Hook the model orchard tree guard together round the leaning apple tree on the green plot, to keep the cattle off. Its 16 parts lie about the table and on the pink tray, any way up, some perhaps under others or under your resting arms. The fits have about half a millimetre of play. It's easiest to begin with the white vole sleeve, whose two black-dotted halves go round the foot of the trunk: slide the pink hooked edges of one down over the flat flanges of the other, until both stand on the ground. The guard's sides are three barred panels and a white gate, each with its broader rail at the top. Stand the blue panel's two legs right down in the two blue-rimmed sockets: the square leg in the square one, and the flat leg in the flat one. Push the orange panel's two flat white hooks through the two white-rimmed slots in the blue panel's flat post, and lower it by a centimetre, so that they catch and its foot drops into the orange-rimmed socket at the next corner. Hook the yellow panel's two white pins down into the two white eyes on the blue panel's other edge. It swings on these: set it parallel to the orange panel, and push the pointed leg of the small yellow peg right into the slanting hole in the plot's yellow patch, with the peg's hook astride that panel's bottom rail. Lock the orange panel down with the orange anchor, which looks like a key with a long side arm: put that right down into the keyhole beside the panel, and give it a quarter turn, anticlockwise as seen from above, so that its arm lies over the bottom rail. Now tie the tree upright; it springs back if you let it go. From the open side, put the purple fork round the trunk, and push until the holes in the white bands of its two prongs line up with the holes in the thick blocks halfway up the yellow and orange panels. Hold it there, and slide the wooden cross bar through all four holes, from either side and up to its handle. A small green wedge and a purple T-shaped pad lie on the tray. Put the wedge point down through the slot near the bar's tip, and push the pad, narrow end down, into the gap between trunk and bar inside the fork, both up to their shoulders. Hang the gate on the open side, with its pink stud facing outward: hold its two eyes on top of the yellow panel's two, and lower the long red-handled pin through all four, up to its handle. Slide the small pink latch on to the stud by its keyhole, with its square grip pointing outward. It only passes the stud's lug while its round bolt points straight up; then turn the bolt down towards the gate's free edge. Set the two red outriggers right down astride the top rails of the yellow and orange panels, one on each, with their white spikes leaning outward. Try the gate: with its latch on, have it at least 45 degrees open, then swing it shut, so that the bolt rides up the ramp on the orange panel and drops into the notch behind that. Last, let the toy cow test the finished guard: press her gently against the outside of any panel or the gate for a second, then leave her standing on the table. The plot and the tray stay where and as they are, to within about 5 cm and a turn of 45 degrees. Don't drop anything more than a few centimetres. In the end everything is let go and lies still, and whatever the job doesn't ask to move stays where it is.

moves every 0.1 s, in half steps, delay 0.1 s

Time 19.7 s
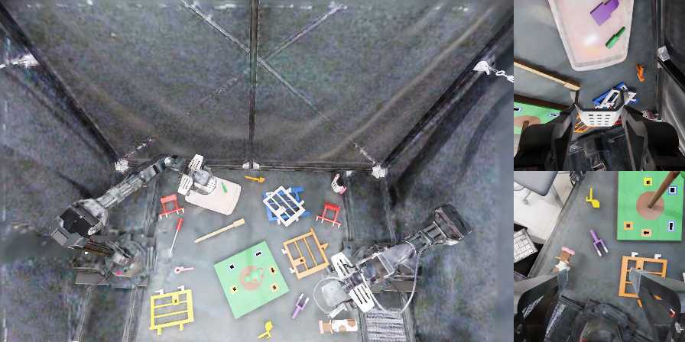C563 R563730267465592482544500410065 L469764362555584494544477587051

L550464442513530505490
L546466445513528505490
L545466443513528505490
L543464440515528504490
L541466441515528504490
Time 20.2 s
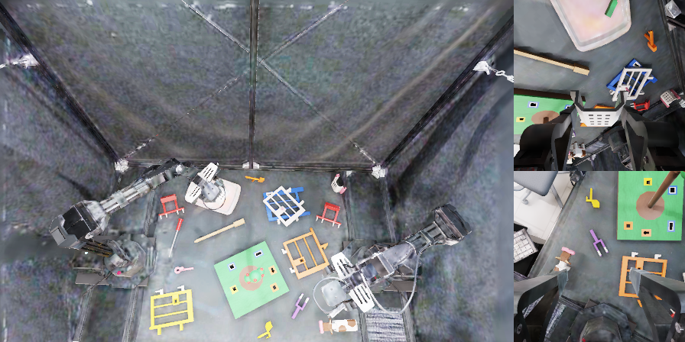C563 R563730267465592482544500410065 L479758350549587492562472573051

L539466438515528504490
L539466438515528504490
L537468439513526505490
L538468436515526504490
L536472433515526504490
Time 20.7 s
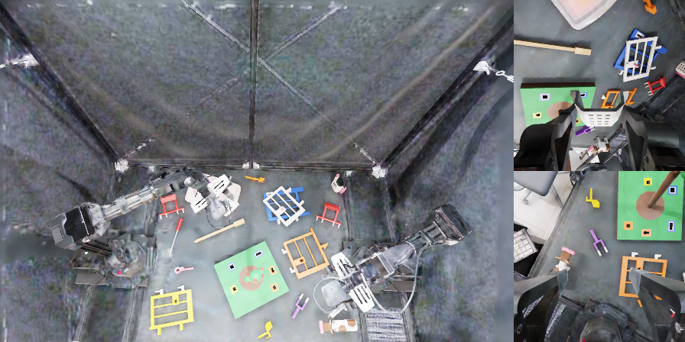C563 R563730267465592482544500410065 L486749337545589492576466555051

L536474433515526504490
L533474432515526504490
L532472431517526503490
L532472428517526503490
L528472426518524502490
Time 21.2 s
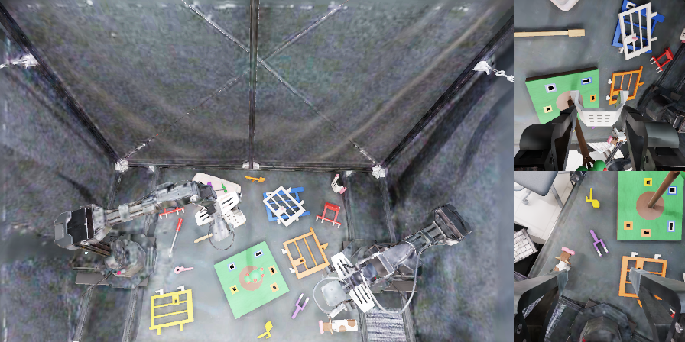C563 R563730267465592482544500410065 L492742322542590494586462534051

L527472424518524502490
L524472424518524502490
L519482447513516501490
L516482447512516499490
L517478441514516500490
